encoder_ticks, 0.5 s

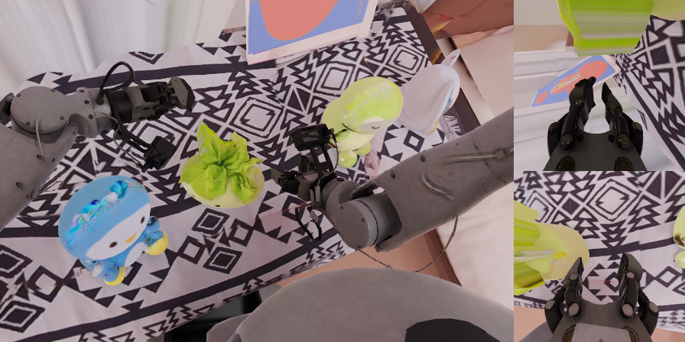R joints 22 -82 -68 -123 78 17 -48, 332 -79 95, 54 29 -79, 25 -95 -17, 65. L joints 52 -43 -36 -74 133 15 47, 454 134 169, 31 -92 -23, -10 22 -97, 10. Camera 151 202 856, 22 -27 -94, -6 -96 26
2302,1117,1269,650,2937,2247,1503,65,2643,1554,1638,1201,3562,2213,2581,10

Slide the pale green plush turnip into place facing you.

2249,1130,1184,648,2797,2171,1468,51,2575,1689,1615,1036,3552,2010,2575,97
